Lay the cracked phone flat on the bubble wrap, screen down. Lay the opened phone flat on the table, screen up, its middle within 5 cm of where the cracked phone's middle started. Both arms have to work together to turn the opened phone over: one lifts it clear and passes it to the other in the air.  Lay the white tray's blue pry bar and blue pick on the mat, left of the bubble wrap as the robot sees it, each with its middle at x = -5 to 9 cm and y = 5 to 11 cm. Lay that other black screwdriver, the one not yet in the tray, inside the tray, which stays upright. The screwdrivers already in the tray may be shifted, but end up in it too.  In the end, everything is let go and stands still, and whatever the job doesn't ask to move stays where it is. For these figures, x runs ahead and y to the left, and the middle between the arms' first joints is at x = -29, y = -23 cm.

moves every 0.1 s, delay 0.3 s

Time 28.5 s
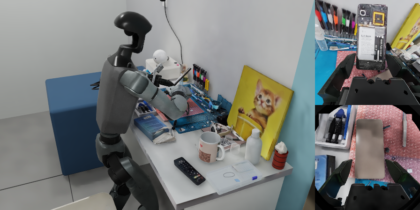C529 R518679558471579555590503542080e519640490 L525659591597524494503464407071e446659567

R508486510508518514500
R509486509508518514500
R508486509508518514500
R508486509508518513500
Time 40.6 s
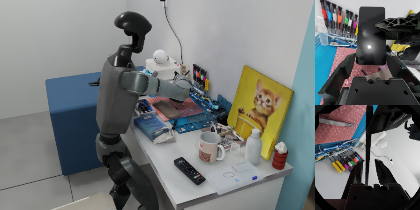C529 R531653588500535594427435524032e524626500 L521664590599511500504463407071e443660558

R492497501500518556500 L490495540505492506490
R497496501500520558500 L488491541505491508490
R499496501500520559500 L487487542506489509490
R500495501500521559500 L487485541507489509490
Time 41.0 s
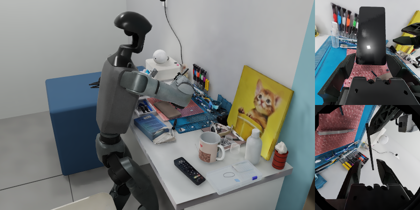C529 R530652584500535594459415532036e525629495 L519664601599514505509466406071e444659563

R500496501500521559500 L487484541507489508490
R499496501500521559500 L486485542507489508490
R499498500499521559500 L486485542507488508490
R499498499499520559500e479519512 L485487543507488509490
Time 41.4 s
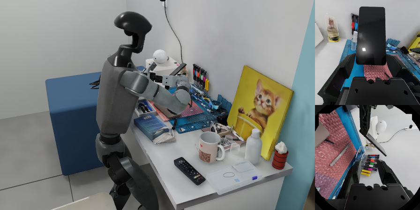C529 R530651584501535594531411533036e520636495 L516660614596524517523475406071e444656570

R498499499499520559500e478517515 L484490542506489510490
R499499499499520559500 L484493541506489511490
R500501498498520559500 L483507533502492515490
R497502498498519559500 L483517526499495519490
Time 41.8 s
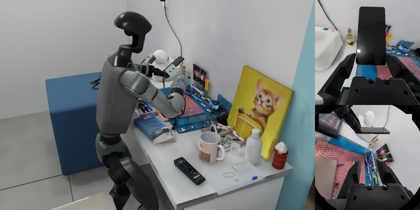C529 R530650585501535594587454516036e514642499 L512655627591530529535486407071e445652578

R497507489495512540500 L483528519496499522490
R497511479493504521500 L484534514494501523490
R497514468491498509500 L484536513494501524490
R493514466491495508500 L484535513494500524490
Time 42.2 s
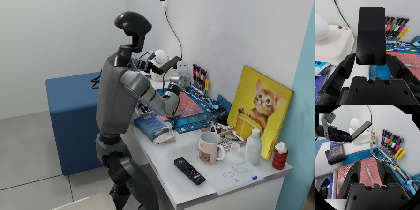C529 R531649584500536593598517493036e510645503 L508660635582547533541493409071e445647584

R493514463491495508500 L485532513494500523490
R493515463490495507500 L485530513495500522490
R492515463490495507500 L489524512497500517490
R492515463490495508500 L493519511499499512490
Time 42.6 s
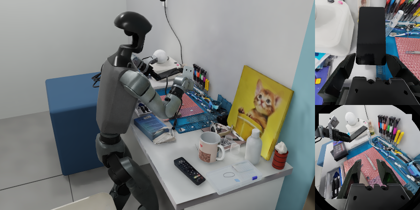C529 R534655571497546589596526490036e511645498 L505672638567569525539496408071e448642590

R492515463491495508500 L498512511501499507490
R493516463491495508500 L500508512502498504490
R489517465492495505500 L499506512502498502490
R484519466493496503500 L498505510502498502490
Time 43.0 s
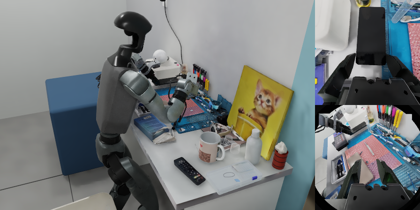C529 R534660557491556583594532488036e513645489 L504680639557579520538497407071e453638593

R478519472494496499505 L497506508
R478516477496496497505 L497505506
R483510487497496497500 L497502506
R487509490497497496500 L498501506
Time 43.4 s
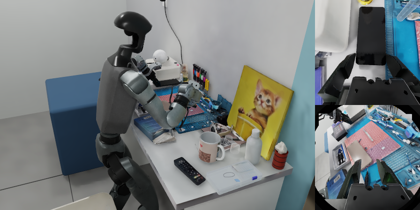C529 R531666544487563577593534487038e512646480 L505683641556580521538497408071e456638593

R488509491497497496500 L497503506
R489509491497498497500 L496502505
R491507493497498496500 L495501505
R491508493496498496500 L495500504
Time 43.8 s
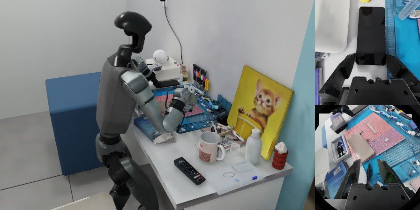C529 R527668540488565575594531489040e509647475 L506684641557579521538498407071e457639593

R492508494496498497500 L495501504
R493508494496499497500 L495500504
R493508494496499496500 L495501504
R493507494497499497500 L495500504
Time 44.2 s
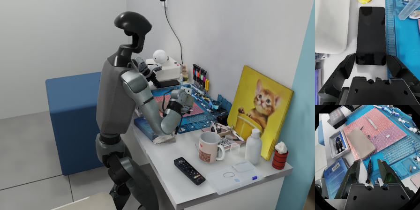C529 R526670538490568573596526489040e508648473 L506684641557579521537498407071e457639593

R492507494496498497500 L495500503
R492507494496498496500 L497500502
R493507495496499497500 L497500502
R493507495497499498500 L498500502
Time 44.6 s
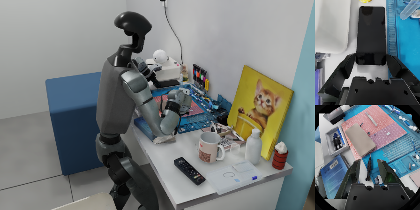C529 R525671537493570571597520489040e507648472 L505684642556580522538499408071e457639593

R493507495497499498500
R493506496497499498500
R494505497
R495505498
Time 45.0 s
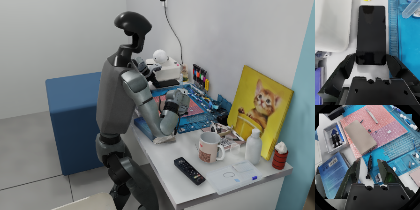C529 R524672535494572569598518489040e507648471 L504684642555580523539499408071e457639593

R495504498
R496504498
R496504498
R497503499
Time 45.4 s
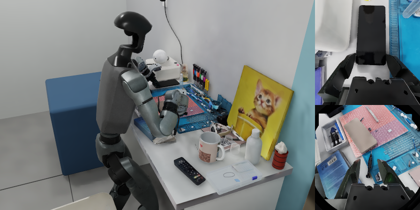C529 R523672535496573568598516489040e506648470 L504684642555580523539499408071e457639593

R498502499
hold
hold
hold
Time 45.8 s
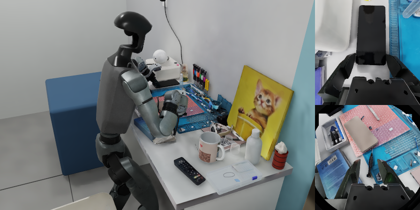C529 R523673535495574568598516490040e506648470 L504684642555580523539499408071e457639593

hold
L501500499500501500514
L501500499500501500512
L501500500500500500510
hold
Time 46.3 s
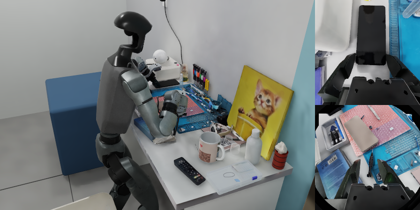C529 R523673535495574567598516490040e506648470 L504684642555580523539499408072e457638593

hold
hold
hold
R501507501499503499491 L498492497500501500500
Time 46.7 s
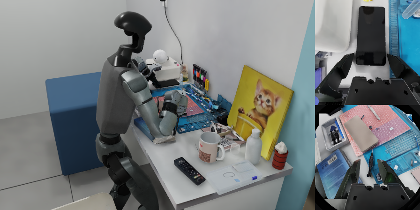C529 R523673535495574567598516490040e506648470 L505684642555580523539499408081e457638593

R502515502497507498491 L496483495
R502519503497508498492 L497477484500506497500
R502521502497507498500 L500476475500510495500
R502519501498504499500 L502481465500515494500
R501516501 L504483461500517493500
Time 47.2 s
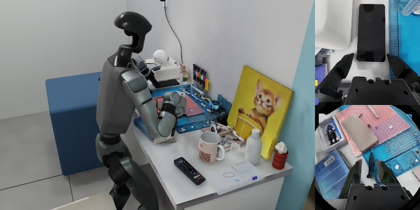C529 R523676535500575566598514484031e504650471 L502681641554581522537501407081e453638592

R500513501 L504486458500518492500
R499511501 L503488456499518492500
R500507502 L503487457500518492500
R499503502 L503487457500519492500
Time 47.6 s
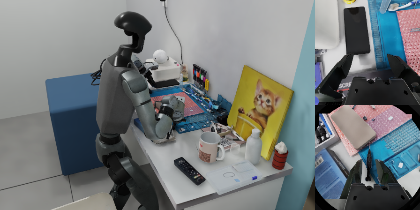C529 R523682535503576565597513480030e501651471 L500678628560580511520498402081e443639590

R499501501500500500470 L501489457501519493495
R499500501500500500470 L500491457502519494495
R499500501500500501483 L499493457504519496484
R499500501500500501487 L498495457505519497486
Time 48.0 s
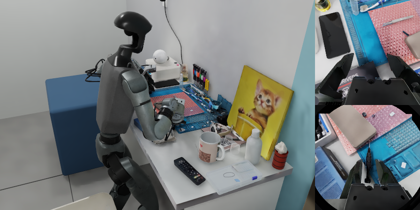C529 R523684535503576565597513480017e500652471 L499676612565576496497497400080e435640585

R499500501500500500487 L497497457506519498479
R500500501500500500487 L496499456505519499486
L495500456505520499479
L495501456505520500486
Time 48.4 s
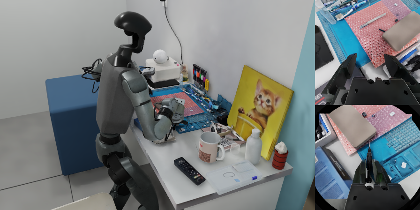C529 R523684535503576565597513480013e500652471 L498675598565574485475502403059e429639582

R499494499501498500490 L495501459505519500483
R499487498503497500490 L495501462505519500490
R498479499505494499490 L495501470506519500494
R497475501506491500490 L496501475506520500500
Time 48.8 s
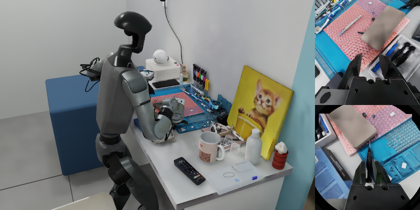C529 R523684535503576564597513480013e500651471 L497675583561575474453508412036e426637580

R495477505504486500490 L496501481505519500500
R494480507503485501490 L496501484504517500500
R493487506502487501490 L496501489503512500500
R493492504501489502490 L496502492503512501500
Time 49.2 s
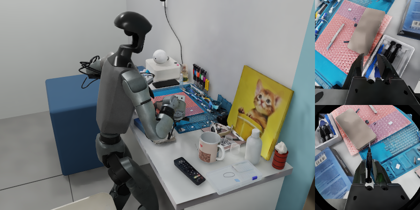C529 R524677535499573568599512489013e503649469 L496675574554577467434515426030e425635581

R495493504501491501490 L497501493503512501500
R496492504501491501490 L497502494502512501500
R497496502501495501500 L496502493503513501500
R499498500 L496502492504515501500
